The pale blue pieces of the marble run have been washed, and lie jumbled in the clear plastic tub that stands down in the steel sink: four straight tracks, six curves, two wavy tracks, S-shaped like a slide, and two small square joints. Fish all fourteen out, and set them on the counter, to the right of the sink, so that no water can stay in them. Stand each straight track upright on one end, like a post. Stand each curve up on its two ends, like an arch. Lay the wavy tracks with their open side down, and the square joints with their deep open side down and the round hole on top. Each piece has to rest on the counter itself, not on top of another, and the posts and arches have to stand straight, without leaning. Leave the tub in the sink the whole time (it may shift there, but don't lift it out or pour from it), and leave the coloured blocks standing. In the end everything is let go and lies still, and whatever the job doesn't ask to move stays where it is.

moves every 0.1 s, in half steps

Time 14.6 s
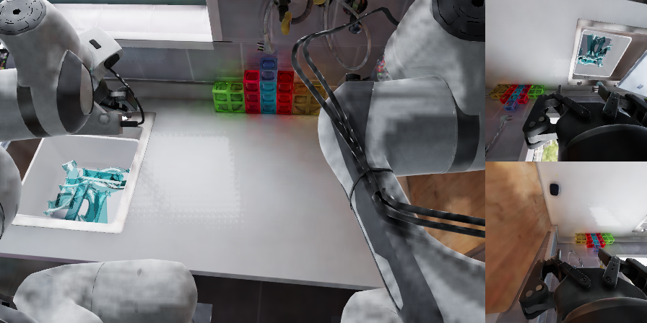C558 R549632362505588547400501509087e550587212 L416660382492595529400493498087e440569249

L434566546486486508500
L434568546486486510500
L432568548486486510500
L432570548488484510500
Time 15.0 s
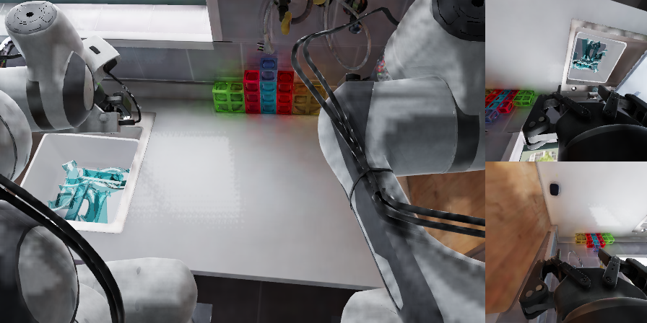C558 R549632362505588547400501509087e550587212 L408671386488597522401489493087e440564264

L434570547488484510500
L434572547488486510500
L434572547489486511500
L434572547489486511500
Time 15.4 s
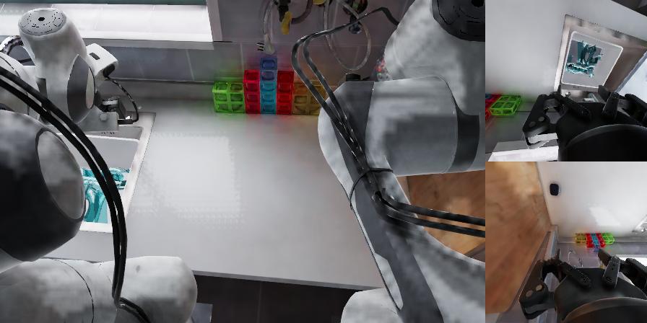C558 R549632362505588547400501509087e550587212 L400681390483597514402485488087e438561281

L434572547489486511500
L436572547489486511500
L437572549489486511500
L437574549489488511500
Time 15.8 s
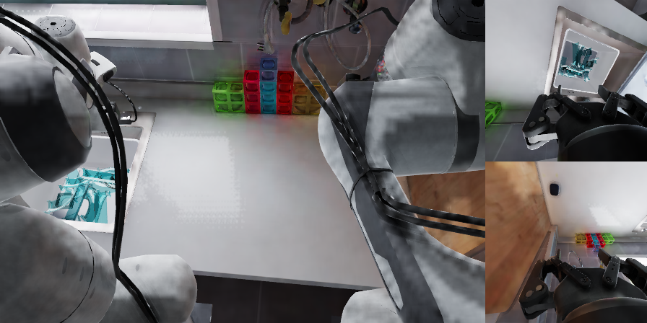C558 R549632362505588547400501509087e550587212 L392692394478597506404479483087e435563297

L437574551491488513500
L447578548495490512500
L455582548496494509500
L459582547500494506500
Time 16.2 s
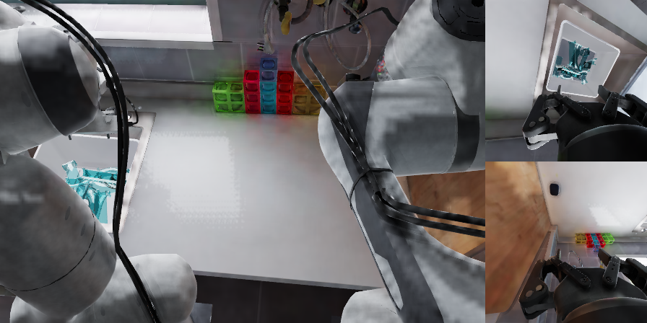C558 R549632362505588547400501509087e550587212 L386704398474597501405475481087e432567312

L457578547502492506500
L457570545504492505500
L460560542504492505500
L465550539504494505500
